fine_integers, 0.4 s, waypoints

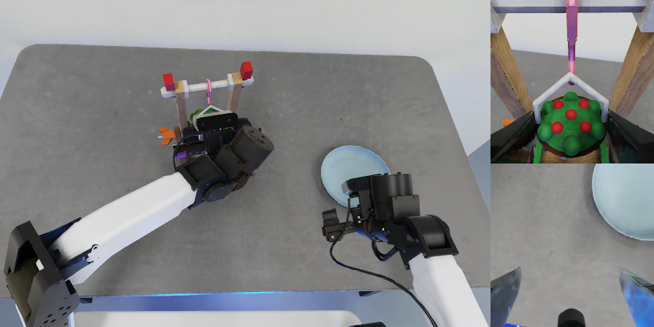R 249 -270 166, 42 9 -90, 21 -98 0, 81. L 422 21 254, 90 23 -37, 25 -97 1, 56. Camera 3 -1 842, 48 -7 -88, -1 -100 8
24864,-26980,16640,-30042,-3203,-6711,8079,42234,2085,25369,-24779,-3154,-16763,5556

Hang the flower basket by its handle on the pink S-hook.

24872,-26992,16615,-30047,-3203,-6706,8120,43821,2437,24925,-24764,-3069,-16771,1529
